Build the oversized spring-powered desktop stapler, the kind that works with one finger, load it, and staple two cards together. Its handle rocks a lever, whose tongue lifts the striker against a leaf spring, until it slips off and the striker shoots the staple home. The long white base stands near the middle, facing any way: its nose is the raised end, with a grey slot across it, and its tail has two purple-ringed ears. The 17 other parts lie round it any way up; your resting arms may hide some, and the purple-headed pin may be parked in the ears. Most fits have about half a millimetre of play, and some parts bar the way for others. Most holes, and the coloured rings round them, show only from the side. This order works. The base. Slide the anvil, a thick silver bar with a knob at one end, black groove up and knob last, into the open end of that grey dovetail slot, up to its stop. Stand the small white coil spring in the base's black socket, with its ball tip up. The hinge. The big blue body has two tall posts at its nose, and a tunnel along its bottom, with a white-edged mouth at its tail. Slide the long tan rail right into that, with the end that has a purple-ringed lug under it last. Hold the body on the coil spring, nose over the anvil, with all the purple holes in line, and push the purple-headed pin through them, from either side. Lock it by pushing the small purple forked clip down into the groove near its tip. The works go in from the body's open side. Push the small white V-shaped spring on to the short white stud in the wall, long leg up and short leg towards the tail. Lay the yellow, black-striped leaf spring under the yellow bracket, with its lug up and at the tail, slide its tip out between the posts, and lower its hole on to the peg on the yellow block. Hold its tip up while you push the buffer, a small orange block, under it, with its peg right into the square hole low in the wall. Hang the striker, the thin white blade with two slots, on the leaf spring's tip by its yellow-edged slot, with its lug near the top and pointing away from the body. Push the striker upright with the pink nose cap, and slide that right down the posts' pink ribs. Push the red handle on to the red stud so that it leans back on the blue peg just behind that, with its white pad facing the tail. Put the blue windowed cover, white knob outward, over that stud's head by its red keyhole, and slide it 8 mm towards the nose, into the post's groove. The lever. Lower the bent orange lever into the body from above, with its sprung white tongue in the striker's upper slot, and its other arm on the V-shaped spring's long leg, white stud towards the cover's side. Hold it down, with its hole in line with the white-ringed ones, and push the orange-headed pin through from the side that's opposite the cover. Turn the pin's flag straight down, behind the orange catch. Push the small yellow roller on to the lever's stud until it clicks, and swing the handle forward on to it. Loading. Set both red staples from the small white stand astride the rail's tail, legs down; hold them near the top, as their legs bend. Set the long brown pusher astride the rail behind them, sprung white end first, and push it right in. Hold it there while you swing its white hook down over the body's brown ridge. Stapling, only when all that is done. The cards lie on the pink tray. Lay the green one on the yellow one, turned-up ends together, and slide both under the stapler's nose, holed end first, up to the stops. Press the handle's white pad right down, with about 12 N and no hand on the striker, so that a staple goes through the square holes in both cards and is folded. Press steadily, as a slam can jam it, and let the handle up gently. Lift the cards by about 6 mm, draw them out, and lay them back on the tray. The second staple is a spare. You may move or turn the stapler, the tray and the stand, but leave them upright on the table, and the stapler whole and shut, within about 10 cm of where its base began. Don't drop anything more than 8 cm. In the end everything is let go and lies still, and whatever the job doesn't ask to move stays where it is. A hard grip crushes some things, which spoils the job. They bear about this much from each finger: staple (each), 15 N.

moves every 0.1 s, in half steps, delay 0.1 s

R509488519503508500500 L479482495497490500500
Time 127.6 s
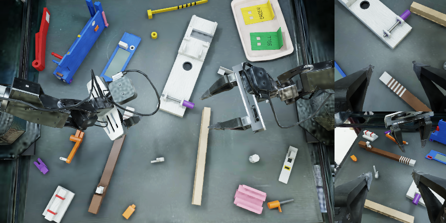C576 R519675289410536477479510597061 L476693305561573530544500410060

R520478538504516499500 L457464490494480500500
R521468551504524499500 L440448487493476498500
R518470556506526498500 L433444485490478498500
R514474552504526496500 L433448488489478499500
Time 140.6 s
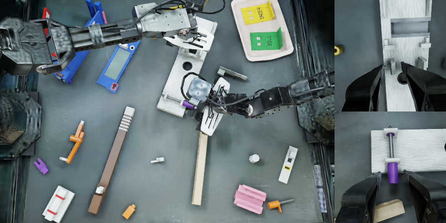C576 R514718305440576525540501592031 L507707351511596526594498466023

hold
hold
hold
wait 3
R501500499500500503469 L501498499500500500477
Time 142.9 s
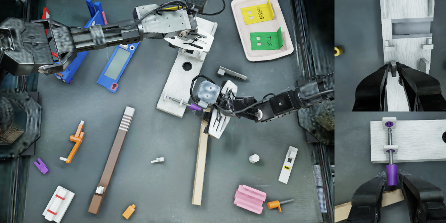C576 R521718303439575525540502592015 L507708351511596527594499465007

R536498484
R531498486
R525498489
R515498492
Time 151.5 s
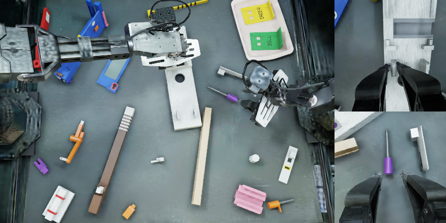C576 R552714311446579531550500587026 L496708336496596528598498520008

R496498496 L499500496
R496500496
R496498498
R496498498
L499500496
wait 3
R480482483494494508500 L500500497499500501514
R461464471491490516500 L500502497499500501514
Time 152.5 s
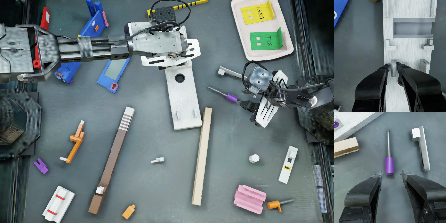C576 R551714310445578529549502587026 L496708336496596528598498520009

R446456460485486522500 L500502497499500501512
R436454455483484523500 L505502493
R441460458483486520500 L508500491
R443462460483484517500 L506486486
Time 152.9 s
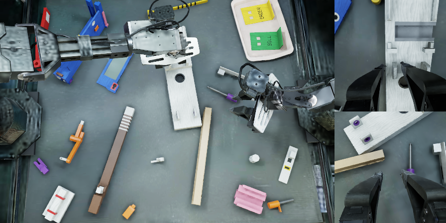C576 R540707301433573516538515591026 L495707337496596528598498521021

R442464456484482515500 L505472485
R449468457484482512500 L504468483
R454472458483480507500 L497446476499508496500
R459476457481478503500 L490426468499512493500
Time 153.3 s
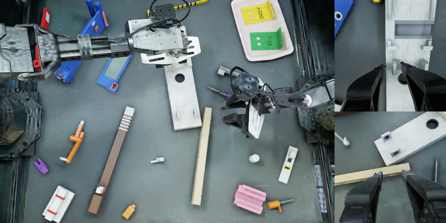C576 R532701292427569499525527593026 L495704336495596527598500520021

R464478463484480501500 L488422468499512493500
R473486470486482496500 L465434464498514494500
R482494476489484491500 L448444463496516493500
R484496479491484487500 L439444461495518491500
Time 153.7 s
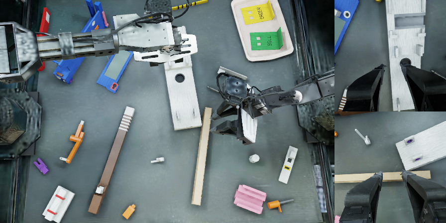C576 R527699284430570484514536592026 L491692331501596526599496512021

R489496491496488490500 L456464469498512494500
R497504503502488487500 L452470470498512494500
R501508507501490483500 L441474467498516494500
R502510509500490479500 L433464461496518493500
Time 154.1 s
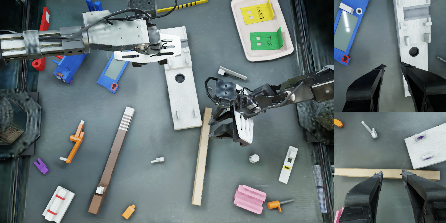C576 R528700282439576477510537593026 L482686328507597525600492504021

R501506510499494484500 L452476473499512496500
R502506517502498485500 L449482470497512497500
R506510524504500480500 L440480468498516494500
R510514532506498476500 L429474462498518494500
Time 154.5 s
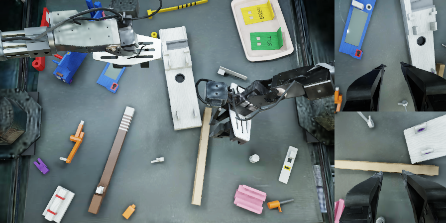C576 R530703283450583475510534593026 L473680324513596523599488496021

R504508526505500485500 L448486471499512496500
R508506530505502485500 L448488471499512496500
R511508536508504482500 L440490468497516497500
R513510545510506478500 L428482465498518494500
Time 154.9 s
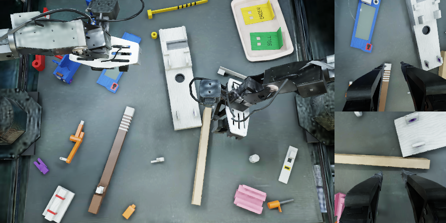C576 R533706288462590478513528595026 L463675320519596522598483488021

R507506534508504485500 L448492471497512497500
R506502537508506485500 L448496471499514499500
R510504545509508484500 L438496470499516499500
R514506555511510479500 L426490465499518496500
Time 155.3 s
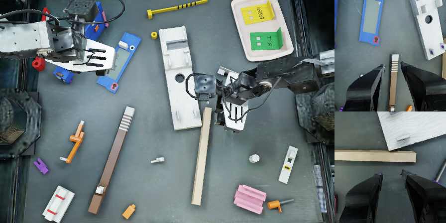C576 R536708294473595485518521596026 L453671317525595520596479479021

R508500542509508486500 L448496474499512499500
R508498542511508488500 L448500471499514499500
R512500546512510487500 L440500468500518500500
R515502556514512482500 L428494465500522497500
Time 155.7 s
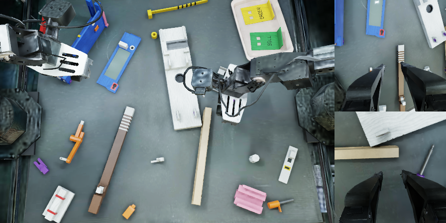C576 R539709301483598493523511597026 L443667313532593518592474471021

R510498545511510488500 L448502474500514500500
R510496545511512488500 L446506473500516500500
R511496552515512487500 L440508468500520497500
R516496560517514483500 L430504466502524496500
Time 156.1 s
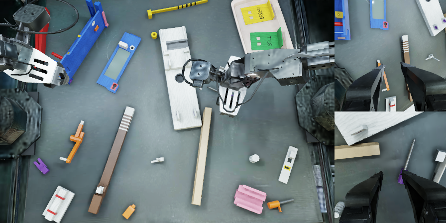C576 R542709309492600501528501596026 L433664309538591517587470461021

R510494545512512489500 L452510476500516500500
R512494546512512489500 L470518481500514500500
R514494549515512490500 L481526485501516501500
R514492552515514490500 L482528486501516501500
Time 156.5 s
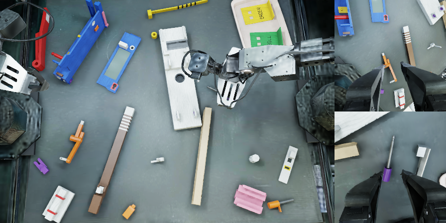C576 R544709317502599510533490594026 L425664306544588515581467452021

R512492546512512492500 L488528489500512503500
R508494539510510494500 L496522493498506504500
R505496533509510495500 L502520496497502505500
R506498527507508496500 L504518499497502505500
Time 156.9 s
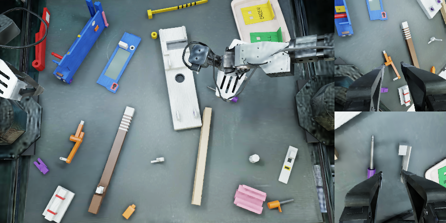C576 R547709323508598517536481591026 L424665305547587513578466448021

R504496523504508499500 L504520499498500507500
R504496523504508499500 L503520500497500508500
R504496523504508499500 L504518499497500508500
R504496523504508499500 L504514499498500507500
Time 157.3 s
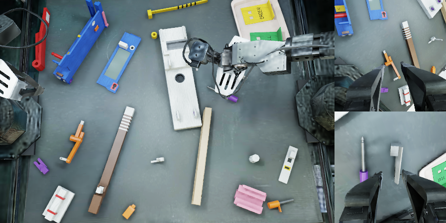C576 R548710326511597519538478590026 L424666305546588512578466448021

R505496517504508499500 L503510500
R499494511504506502500 L501506499
R500494508
R498494504
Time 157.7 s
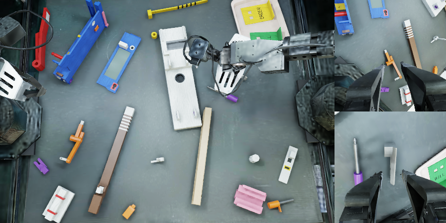C576 R548710328513597522539475589026 L424667305544589512579468448021

R497494503
R497494503
R499496501
R497494503
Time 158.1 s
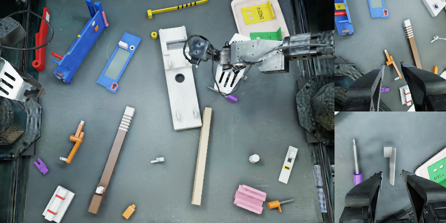C576 R548710328513597522540475588026 L424667305544589512579468448021

R499496501
R499494501
R499496501
R499496501
hold
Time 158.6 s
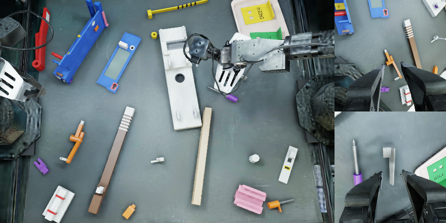C576 R548709328512597522540475588026 L424667305544589512579468448021

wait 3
R504518504499502499500
R507532507
R508534506
R514538504
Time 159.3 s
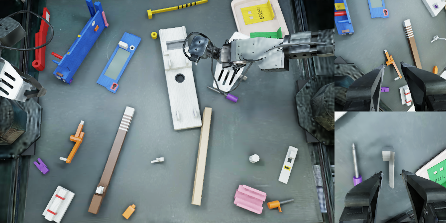C576 R547711329510597521542476588026 L424667305544589512579468448021

R515540502500500494500
R514538504
R515536502500500494500
R514530501499500493500
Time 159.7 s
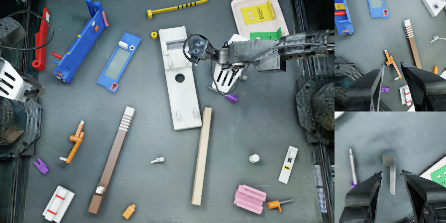C576 R547715330510597522542476587026 L424667305544589512579468448021

R515530502499500493500
R518530502499500493500
R515528502
R517526501
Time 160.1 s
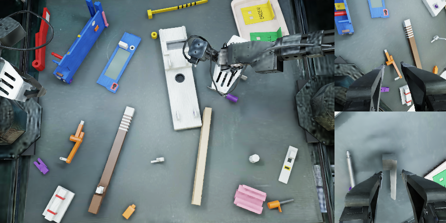C576 R547718331511597522542476587026 L424667305544589512579468448021

R516522499
R516518499
R514514498
R514514498
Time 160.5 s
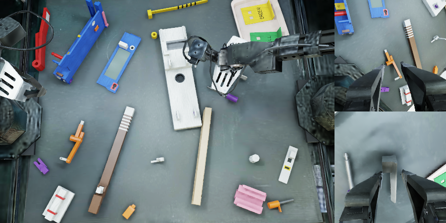C576 R547719331511597522542476587026 L424667305544589512579468448021

R514514498
R514514498
R513510496
R506506498
hold
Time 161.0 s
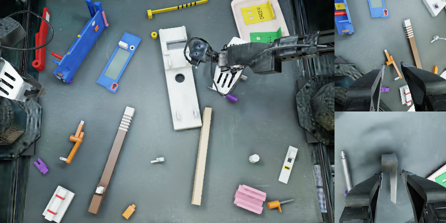C576 R549720331513597521542475588026 L424667305544589512579468448021

hold
hold
hold
R499500499500500500474
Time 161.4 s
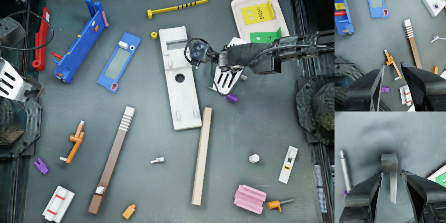C576 R549721331514597521541475588026 L424667305544589512579468448021

R500500500500500500474
R500500500501500501487
R499500499500500500492
R500500500500500500492
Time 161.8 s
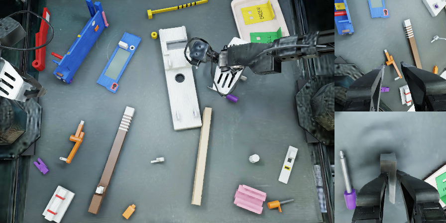C576 R549721331513597521542475587009 L424667305544589512579468448021

R500500500500500500492
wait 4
R500476500 L500494500490496504500
R500454500 L503488503481492509500
R494428500503490500492 L511484512472486511500
R485412498505482503492 L522480515468482512500
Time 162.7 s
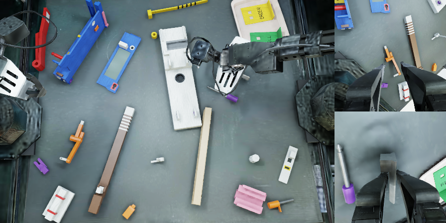C576 R551716331516596521540474588009 L424667305539592505583468454021

R476420494510472502492 L530482519464482513500
R471432491513462499492 L536486519464482513500
R465444488516456497492 L541490522464482513500
R461448486516456497492 L544490522465482512500
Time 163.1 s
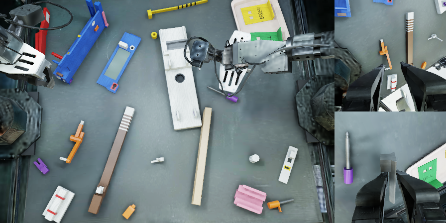C576 R549706331514594530522468592009 L429666308529595488591469471021

R460454485517456495492 L547490523464482511500
R457456485517458495492 L548492524464482511500
R456458483517458495492 L550492526464482511500
R454460482516458494492 L551492527464480511500
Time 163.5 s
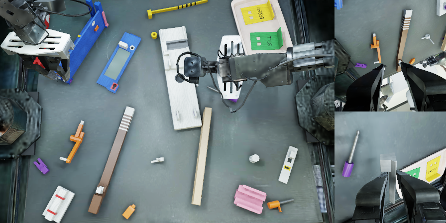C576 R544700329510590542497458591009 L437667311522593470596473487021

R456464480516458494492 L552492526464480511500
R456466480517458493492 L554492527465480509500
R454468479519458494492 L555492526464480508500
R454470482519458491492 L554492527464480508500
